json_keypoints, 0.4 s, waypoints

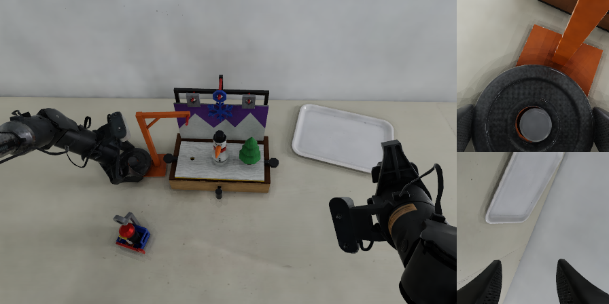R 325 -265 236, 78 -27 -57, 63 32 71, 43. L 483 242 19, 23 -46 -86, -91 -42 -1, 94. Camera 91 -20 628, 58 2 -81, 4 -100 0
{"right": {"points": [231.6, -233.2, 304.4, 304.8, -275.0, 213.4, 344.5, -255.1, 258.1]}, "left": {"points": [455.5, 297.9, 121.9, 431.5, 218.3, 18.3, 534.5, 266.6, 19.9]}}

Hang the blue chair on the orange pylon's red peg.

{"right": {"points": [231.6, -233.1, 304.5, 304.8, -275.0, 213.3, 344.8, -254.9, 258.3]}, "left": {"points": [455.7, 299.6, 122.6, 429.0, 218.9, 18.9, 537.3, 269.6, 20.5]}}
